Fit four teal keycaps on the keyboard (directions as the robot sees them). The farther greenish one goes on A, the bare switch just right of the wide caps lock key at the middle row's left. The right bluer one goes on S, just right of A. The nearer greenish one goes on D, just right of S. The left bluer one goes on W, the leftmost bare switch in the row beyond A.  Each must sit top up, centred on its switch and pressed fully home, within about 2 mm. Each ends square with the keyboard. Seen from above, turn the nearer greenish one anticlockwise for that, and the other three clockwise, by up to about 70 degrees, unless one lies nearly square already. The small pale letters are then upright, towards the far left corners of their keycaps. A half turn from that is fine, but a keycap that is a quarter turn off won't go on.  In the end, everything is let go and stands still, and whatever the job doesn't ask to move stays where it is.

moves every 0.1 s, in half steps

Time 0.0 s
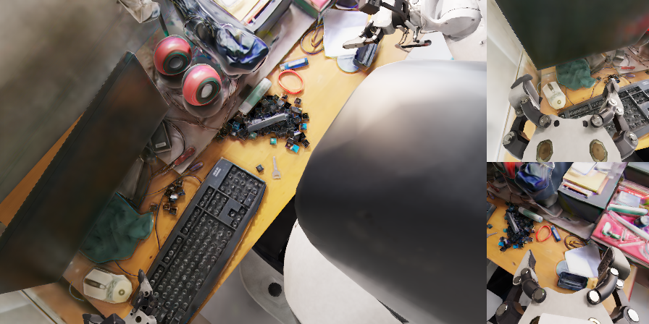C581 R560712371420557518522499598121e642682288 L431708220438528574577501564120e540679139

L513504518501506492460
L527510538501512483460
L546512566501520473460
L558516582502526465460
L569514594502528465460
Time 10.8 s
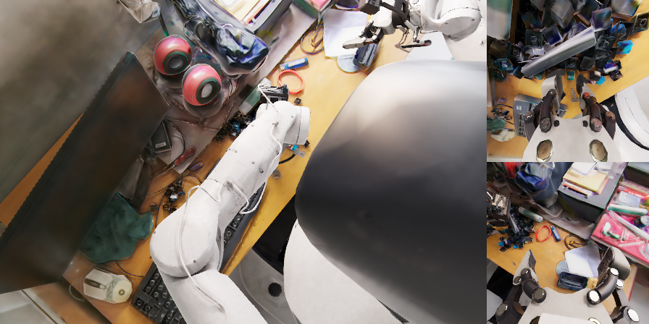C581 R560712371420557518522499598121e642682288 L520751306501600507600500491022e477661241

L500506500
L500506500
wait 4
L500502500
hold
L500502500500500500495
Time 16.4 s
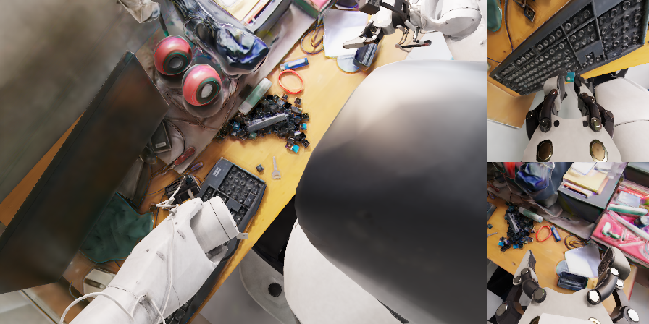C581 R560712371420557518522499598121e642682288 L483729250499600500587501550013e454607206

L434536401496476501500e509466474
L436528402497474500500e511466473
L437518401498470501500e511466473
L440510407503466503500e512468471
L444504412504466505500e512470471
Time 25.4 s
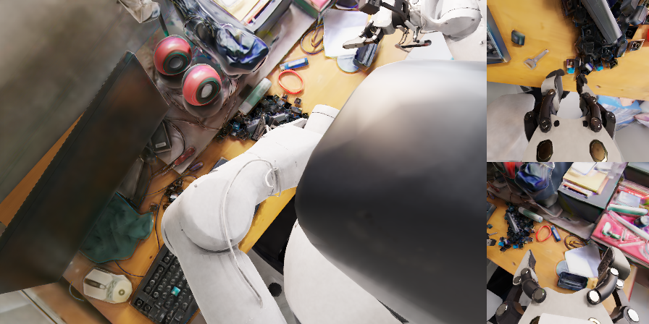C581 R560712371420557518522499598121e642682288 L535744301494599511543493590022e487636254

L503516500500498500500e494534492
L504516499e491538492
L506516498
L504512499
L500512500
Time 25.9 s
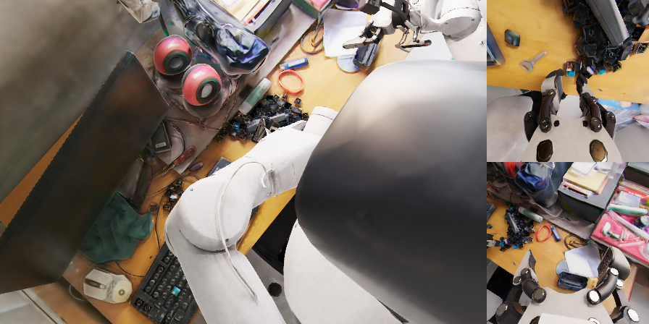C581 R560712371420557518522499598121e642682288 L535747301494599511542493591022e486643253

L502514499
L502512499e496524493
L503510497e494526492
L503510497
L502510499
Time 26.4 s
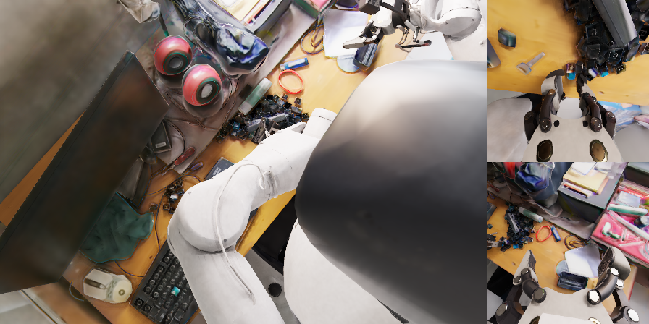C581 R560712371420557518522499598121e642682288 L536750301494599511542493590022e486647252

L500508500
L502508499
L502506499
L503504497e496512495
Le496510495
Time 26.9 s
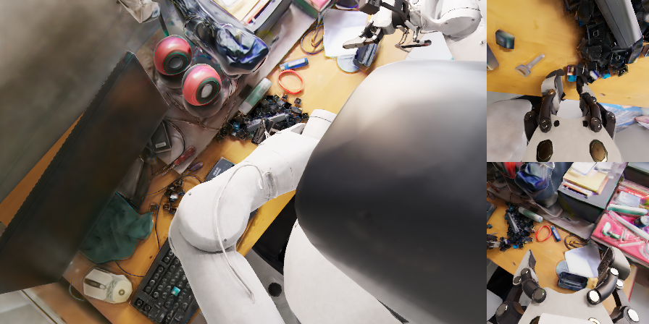C581 R560712371420557518522499598121e642682288 L535751301493599511542493590022e486648251

hold
hold
hold
L500500500500500500495
L500500500500500500495
L500500500500500500490
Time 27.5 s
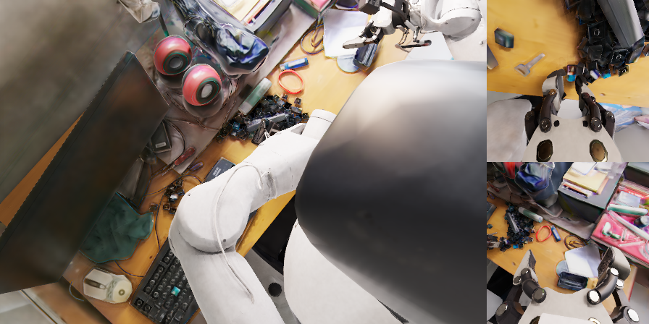C581 R560712371420557518522499598121e642682288 L536751301494599511542493590017e486649251

L500500500500500500491
L500500500500500500493
L500500500500500500494
L500500500500500500495
L500500500500500500495
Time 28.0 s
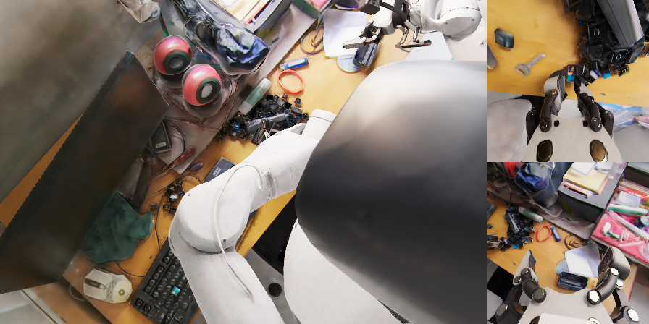C581 R560712371420557518522499598121e642682288 L536751301494599511542493590012e486649251

L502498499500500500505
L505494496
L505484493
L500476494
L493458495
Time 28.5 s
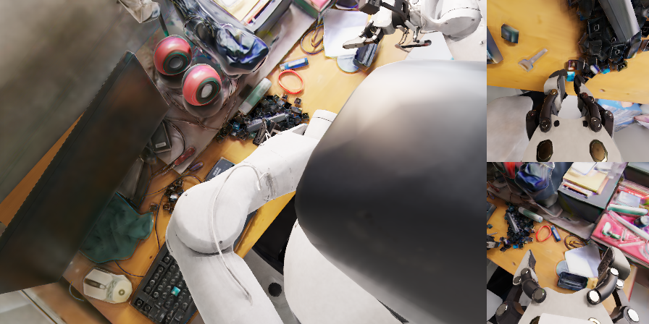C581 R560712371420557518522499598121e642682288 L536748299494599510542493591012e483646250

L490444495
L467428483503500497500
L447418471505500496500
L420424458506500498500
L412434449507502496500e424412428
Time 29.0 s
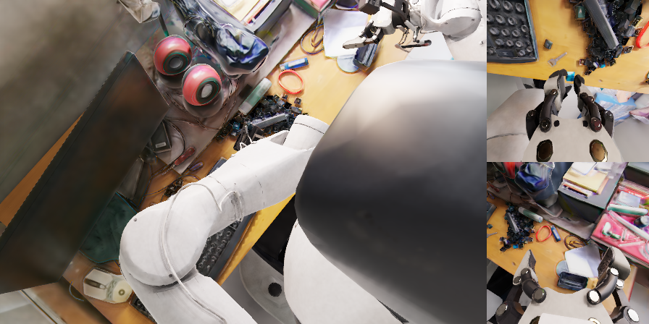C581 R560712371420557518522499598121e642682288 L524730292497599514541489590012e469633241

L401450439506500495500e428410414
L393458439506500498500
L408472444
L429482453503500497500e472446430
L456490469e492444460
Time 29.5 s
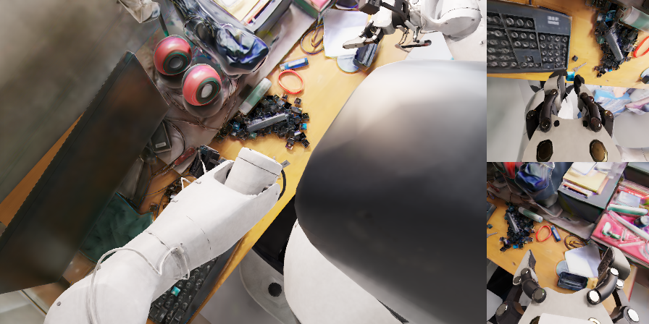C581 R560712371420557518522499598121e642682288 L503722280501598518541483590012e456618221

L465492480
L484496490
L495500494
hold
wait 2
L495504497e499500496
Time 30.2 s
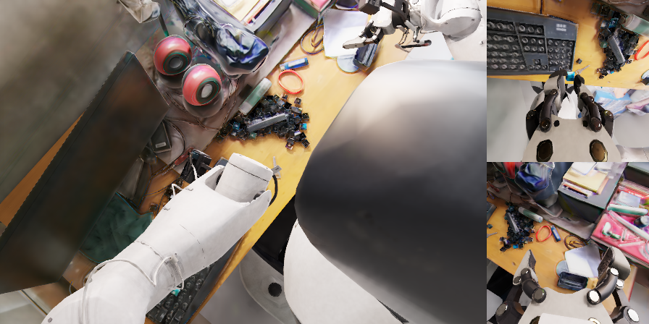C581 R560712371420557518522499598121e642682288 L500721278500598518541483589012e455614218

L484514490501500502500e499496496
L468528480501498504500e502490496
L449540465499498508500e503484497
L434548453499500511500e505478496
L424552438498502513500e507474496
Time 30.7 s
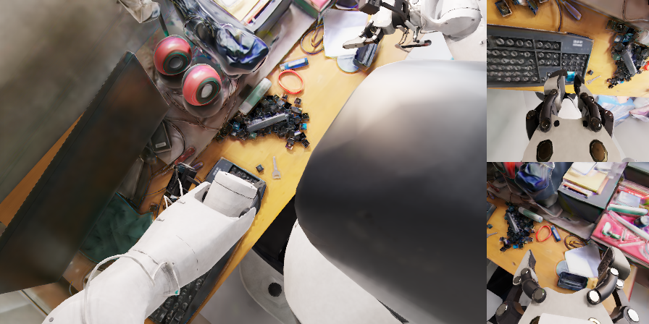C581 R560712371420557518522499598121e642682288 L488730271494598520542484589012e456611217

L414550423495502512500e508472494
L408546410493504511500e509468492
L405538397495506510500e509466489
L407528384494506508500e511464488
L414516376491504505500e511464488
